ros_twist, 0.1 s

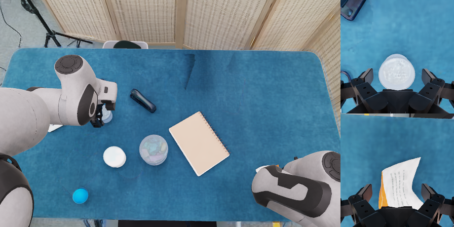R 294 -390 39, -1 0 -100, -5 100 0, 85. L 545 226 46, 0 0 -100, -100 -1 0, 85. Camera 212 -27 884, 37 0 -93, 1 -100 1

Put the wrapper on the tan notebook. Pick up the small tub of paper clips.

right_twist: {linear: {x: -0.004, y: 0.000, z: -0.042}, angular: {x: 0.00, y: 0.00, z: 0.00}}
right_gripper: {position: 0.085}
left_twist: {linear: {x: -0.003, y: -0.002, z: -0.036}, angular: {x: 0.00, y: 0.00, z: 0.00}}
left_gripper: {position: 0.085}
